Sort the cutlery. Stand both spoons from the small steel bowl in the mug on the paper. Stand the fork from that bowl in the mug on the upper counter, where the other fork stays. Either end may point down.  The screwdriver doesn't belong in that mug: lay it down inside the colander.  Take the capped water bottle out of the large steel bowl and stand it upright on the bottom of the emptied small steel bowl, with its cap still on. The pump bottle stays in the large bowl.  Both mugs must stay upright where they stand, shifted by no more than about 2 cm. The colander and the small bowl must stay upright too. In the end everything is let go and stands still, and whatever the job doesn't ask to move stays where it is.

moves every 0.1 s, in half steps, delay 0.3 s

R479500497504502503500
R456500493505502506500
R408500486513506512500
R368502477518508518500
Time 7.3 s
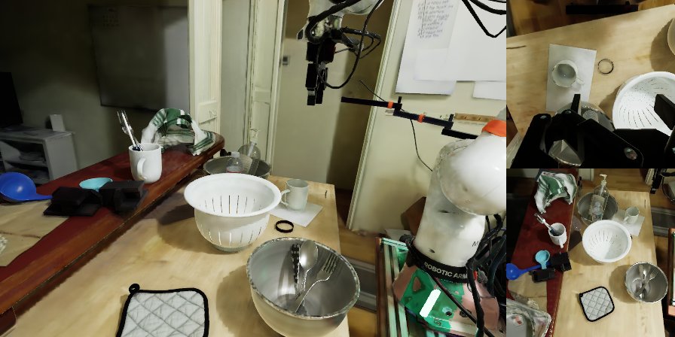C520 R544525445502600495456496410088e633465371

R334502469520510521500
R317504467522512525500
R310504466521514528500
R308502469521514528500
R307498472521514528500
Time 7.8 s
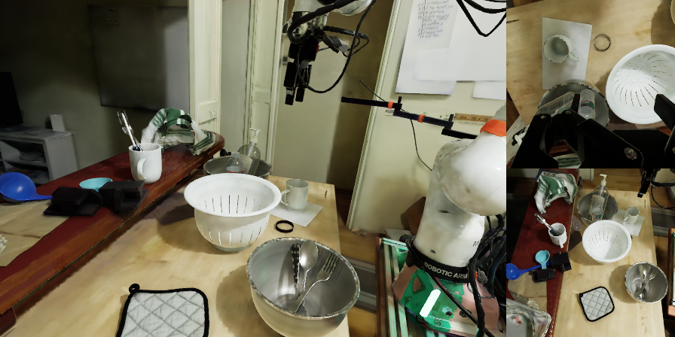C520 R525525442493600505455502411088e629464372

R304494476521514528500
R302492481522514527500
R300492482522512527500
R299498483523512529460
R296502482522512529460
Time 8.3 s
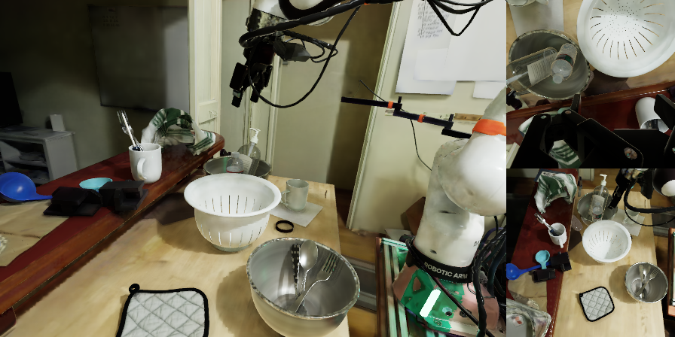C520 R490526434476595520448505414088e617462375

R296512482522512529460
R295518480520512530460
R303526483520510530463
R312532483517510529473
R347528490513508525483
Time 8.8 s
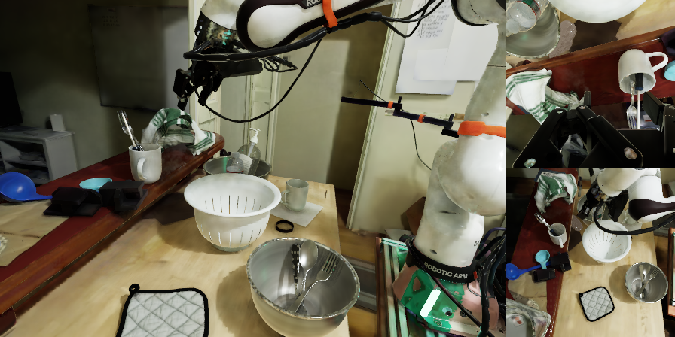C520 R456528429462585536442508419061e598463380

R376520493510506520493
R418504501505504515500
R449490506503504510500
R471482508504502507500
R483480506503502505500
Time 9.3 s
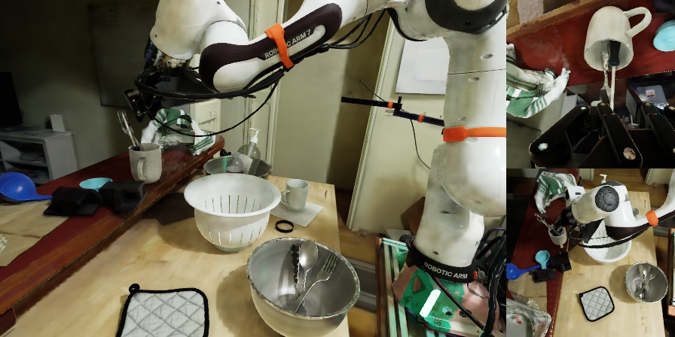C520 R430536425453575546438508422030e578469387

R487484506503502505500
R489488505
R491492504
R493496504
R496500500
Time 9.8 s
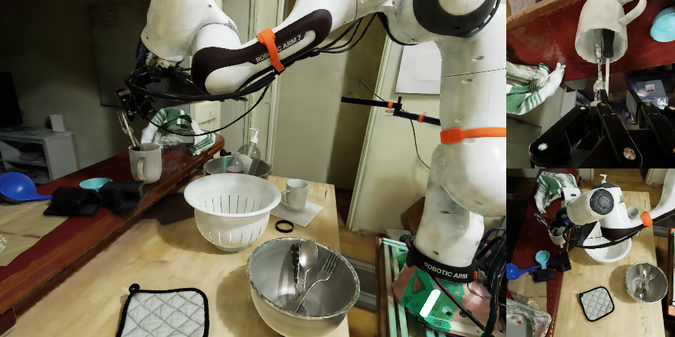C520 R426535425451574546437507423030e574471388

hold
hold
hold
hold
hold
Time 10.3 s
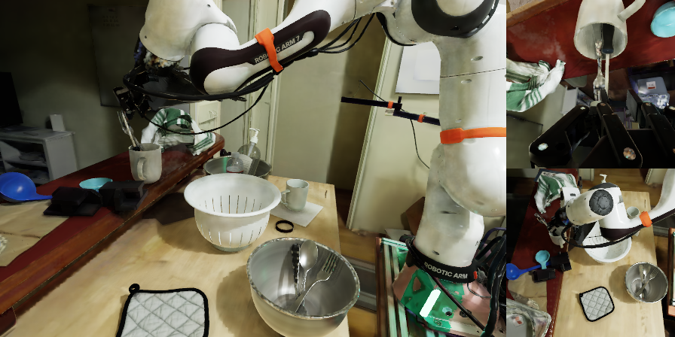C520 R425534425450573547436506423030e574471388

R490508512504500504500
R479518522508500507500
R466534535511500512500
R456546542512500514500
R457544539509500513500
R461536533505500511500
R467524523504500507500
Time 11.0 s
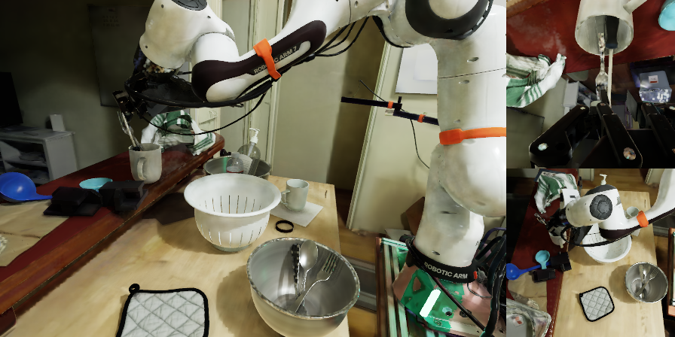C520 R422536429447568551436507423030e572473389

R471514519
R476510514
R477510516
R483508511
R488504508
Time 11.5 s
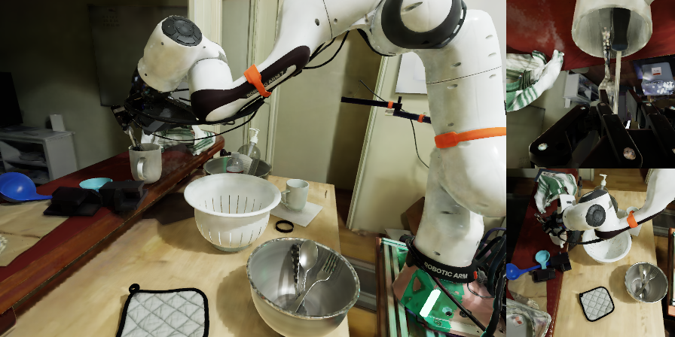C520 R416543435444563553436507424030e566477392

R493500504
R496498502
R498496501
hold
R498498501501500502470
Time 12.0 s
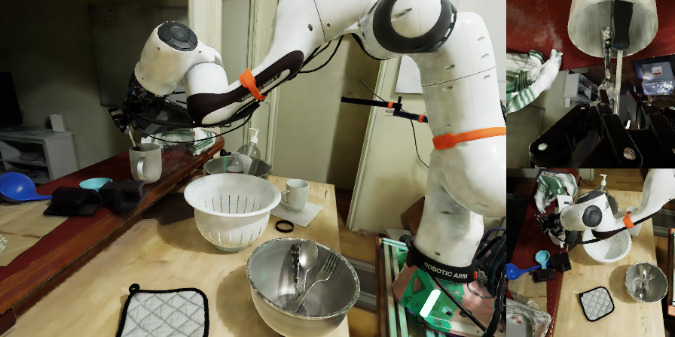C520 R414545436444563553436507424030e563478393

R499500503501500502470
R500500500500500500472
R500502500500500500482
R500502500500500500491
R500502500500500500495
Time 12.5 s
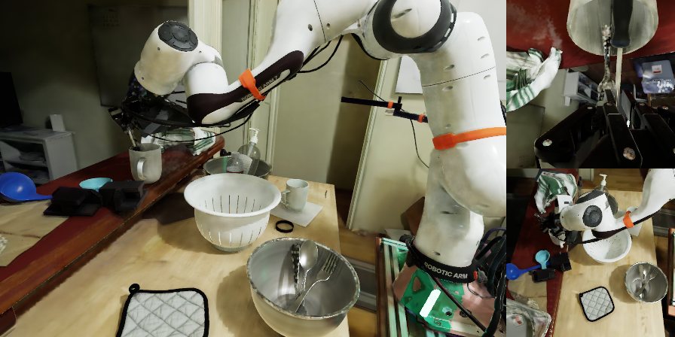C520 R414544436443563554436507424013e563479392

R501500502500502500495
R504486500500500500495
R506470499
R506452499
R509436500
R513408498
